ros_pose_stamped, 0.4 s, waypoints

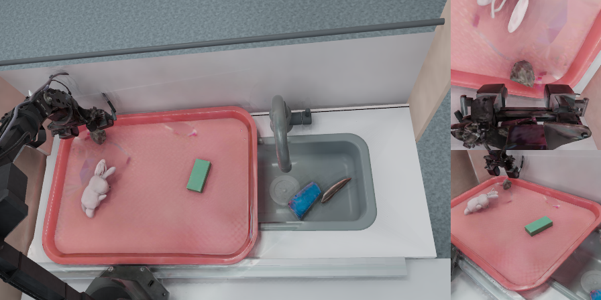R 344 120 56, 23 5 -97, -24 97 0, 45. Camera 2 -301 711, 39 19 -90, 3 -98 -20
pose: {position: {x: 0.3442, y: 0.1197, z: 0.0557}, orientation: {x: -0.118, y: 0.986, z: 0.012, w: 0.118}}
gripper: {position: 0.0447}

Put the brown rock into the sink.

pose: {position: {x: 0.3404, y: 0.1136, z: 0.0217}, orientation: {x: -0.111, y: 0.988, z: 0.009, w: 0.105}}
gripper: {position: 0.0406}
